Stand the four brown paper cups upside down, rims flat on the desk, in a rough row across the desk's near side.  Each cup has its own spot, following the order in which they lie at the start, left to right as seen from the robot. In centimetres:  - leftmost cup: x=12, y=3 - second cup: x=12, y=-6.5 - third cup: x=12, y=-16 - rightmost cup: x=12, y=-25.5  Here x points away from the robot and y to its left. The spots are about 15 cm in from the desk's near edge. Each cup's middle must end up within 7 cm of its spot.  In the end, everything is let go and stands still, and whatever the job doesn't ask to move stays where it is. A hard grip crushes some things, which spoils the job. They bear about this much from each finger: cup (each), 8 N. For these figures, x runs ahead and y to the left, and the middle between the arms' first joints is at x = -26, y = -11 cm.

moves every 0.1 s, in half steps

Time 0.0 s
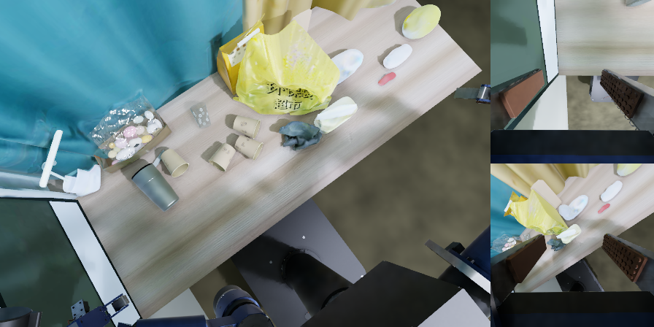C580 R629648318462582542592540504076 L425682187500600497580502559074

R494502498492506504500
R486504495484510508500 L502502497
R473512492470522510500 L502502497
R460516490459532515500
R456524492452536514500
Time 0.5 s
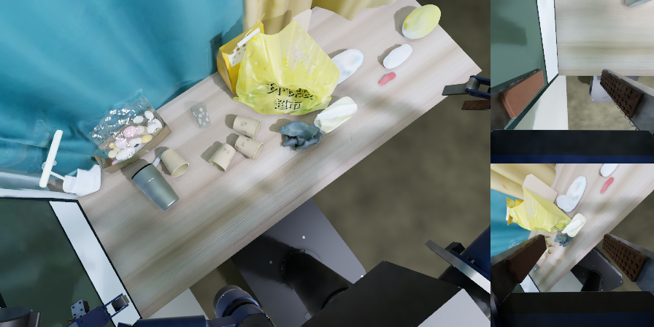C580 R621650317459587529584548475076 L425682187500600497580502559074

R448526493448538516500
R442530494446542515500
R438532496445542514500
R434534498444544515500
R430536500442546514500
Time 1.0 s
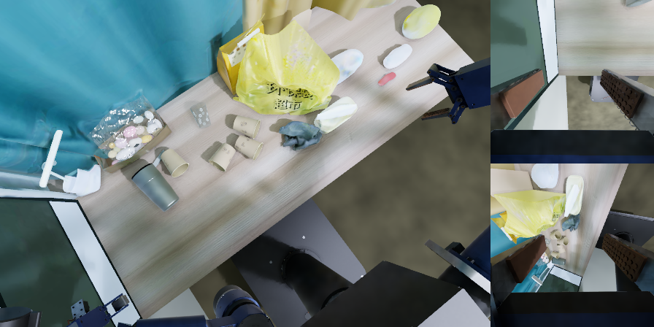C580 R603657316450587502556534424076 L425682187500600497580502559074

R425538504441546516500
R421542506441548516500
R417546508439550515500
R416546509439550515500
R412550511439552515500
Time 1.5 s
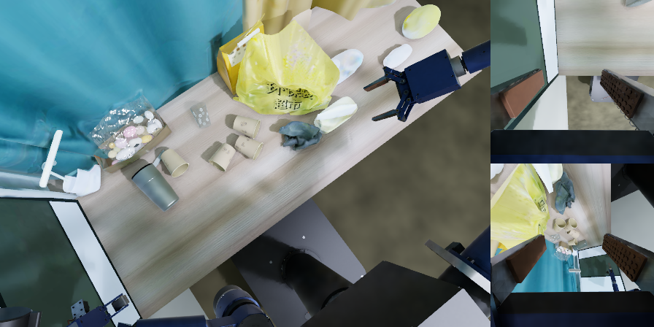C580 R579668318433572484511488401076 L425682187500600497580502559074

R409552512438554516500
R410556513438556516500
R410558517438556513500
R409560515438556513500
R409560515439558512500
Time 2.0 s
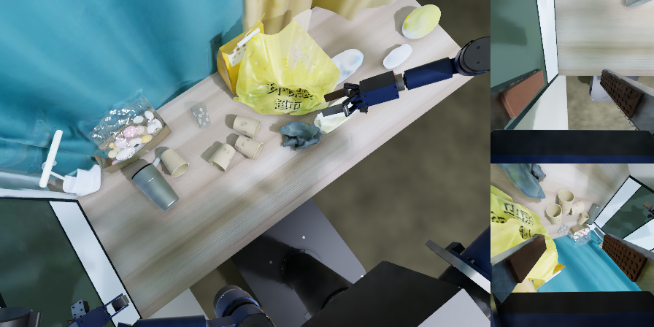C580 R556680322416553488472439426076 L425682187500600497580502559074

R414562515440562507500
R415562514441562506500
R417560511440562503500
R420560513441562499500
R426560509442562491500
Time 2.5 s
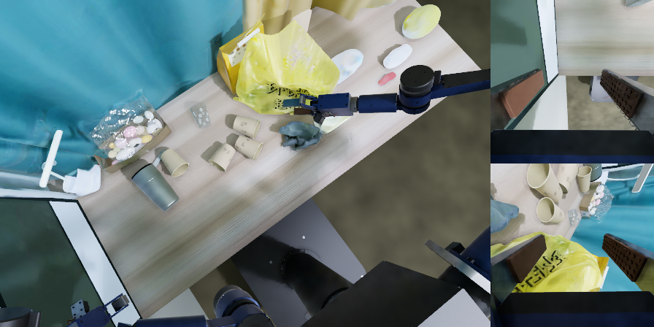C580 R535698328415550514449414495076 L425682187500600497580502559074

R427556508441564489500
R429550502442564487500
R431544499443562483500
R436536495444562481500
R440532493447566481500
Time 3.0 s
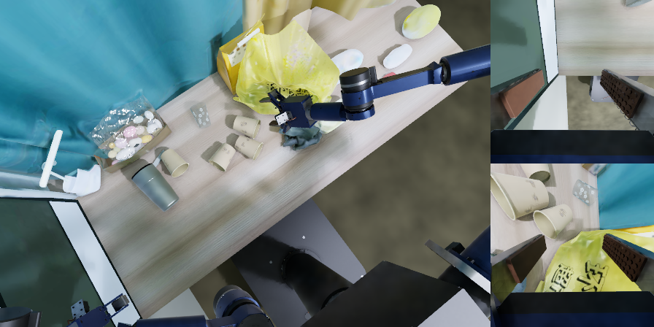C580 R518714330442577527462445574076 L425682187500600497580502559074

R444528488451566479500
R448522483451566479500
R453520483454566481500
R458520483457564481500
R465516484463556482500
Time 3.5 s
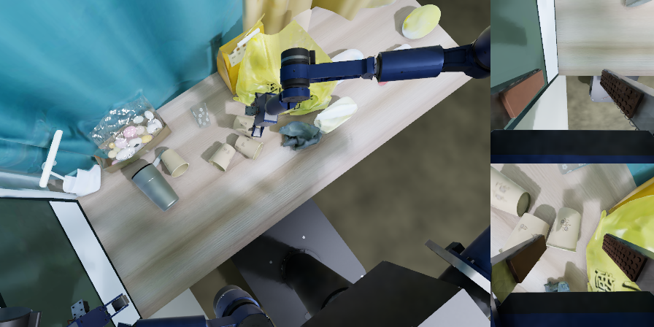C580 R508722327475596515512487598076 L425682187500600497580502559074

R471512486470548487500
R479506492479534492500
R485500496488520496500
R493496500494510501500
R496494502
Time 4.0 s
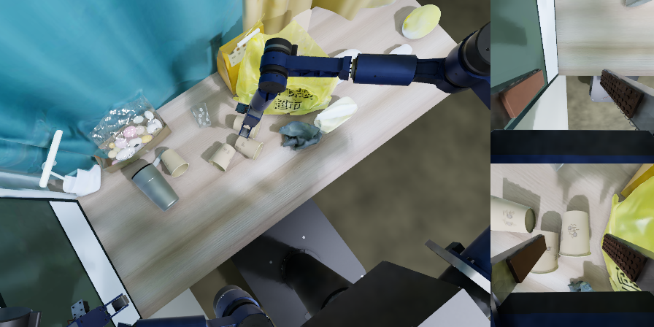C580 R505724324484598506533500594076 L425682187500600497580502559074

R496494505
R495494504
R495494504
R498496503
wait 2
R498502503
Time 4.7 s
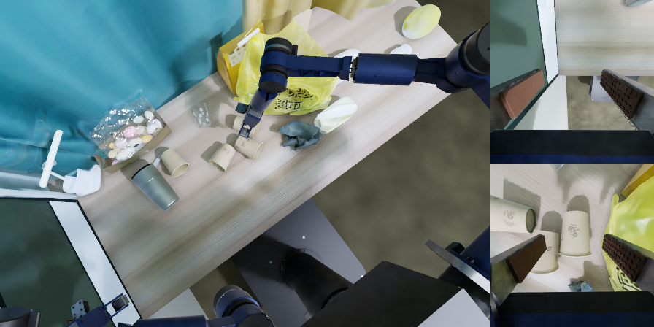C580 R505724325483598506534500594076 L425682187500600497580502559074

R498506506
R496524509500502497500
R492540511
R489558504500502500500
R489568504
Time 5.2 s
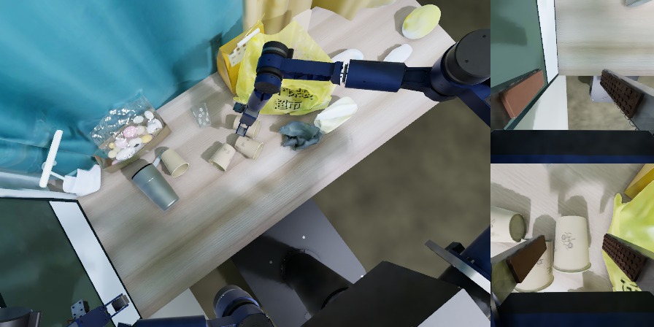C580 R502732328483598506536500593076 L425682187500600497580502560074

R493556502
R494542501
R496522499
R500506497
hold
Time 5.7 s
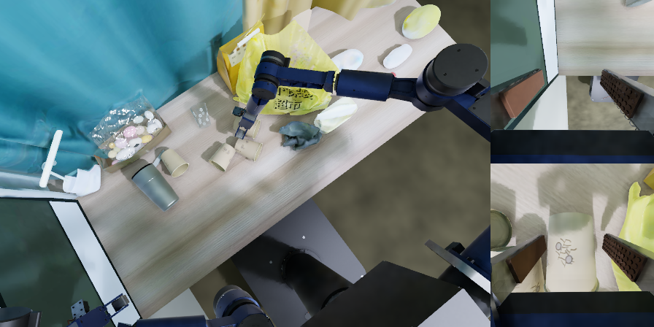C580 R502740328484599506536500593076 L425682187500600497580502560074

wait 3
R500500500500500500482
R500500500500500500482
R500500500500500500486
hold
hold
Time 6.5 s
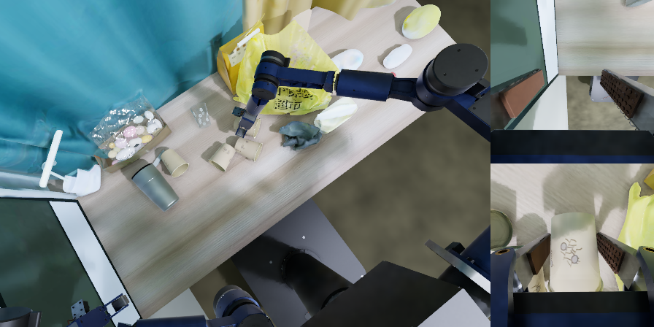C580 R502740328484599506536500593061 L425682187500600497580502560074

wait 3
R502486504503502500500
R504472505506502502500
R511448506513502502500
R518432506520504503500
R522432497530502507500
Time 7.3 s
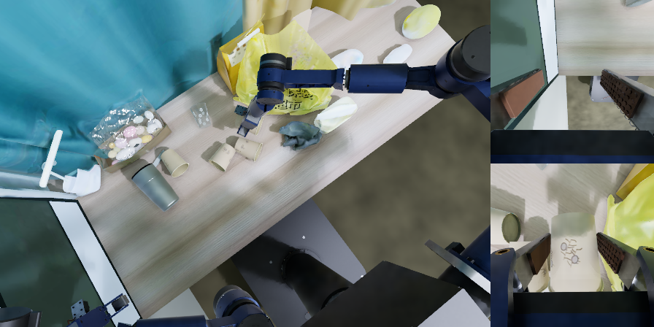C580 R504729328482596519538489592061 L425682187500600497580502560074

R528440489537502508500
R531450478542502511500
R530456473542502517500
R529466464540500523500
R528474459540500527500
